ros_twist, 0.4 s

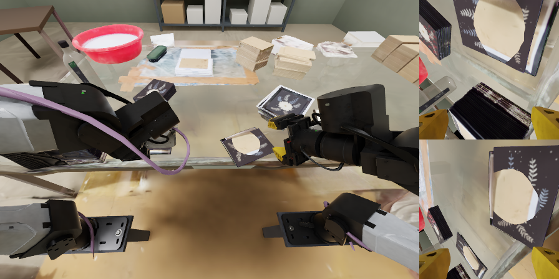R 216 -202 138, 65 29 -70, -64 -29 -71, 67. L 233 193 134, 63 30 -72, -75 -2 -66, 70. Camera -18 -3 461, 58 -2 -81, -2 -100 1

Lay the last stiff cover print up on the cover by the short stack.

finished: true
